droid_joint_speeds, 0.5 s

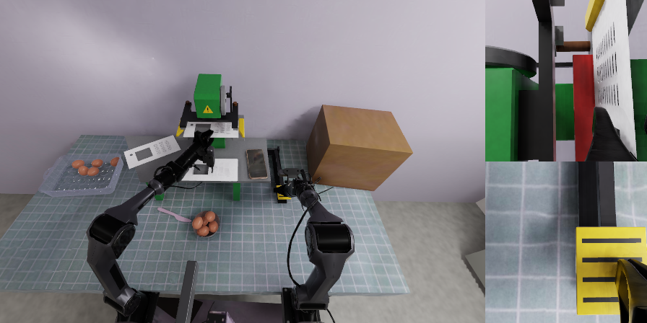R joints 0 98 -61 7 27 -6, 416 -288 85, 47 1 -88, 2 -100 0, 0. L joints -26 108 -89 20 -16 75, 543 50 301, 87 -49 -2, -1 2 -100, 32. Camera -69 -65 893, 63 -2 -78, 0 -100 3

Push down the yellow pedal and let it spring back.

[0.00, 0.00, 0.00, 0.00, 0.00, 0.00, 1.00, -0.14, -0.35, 0.50, -0.50, -0.13, 0.49, 0.67]
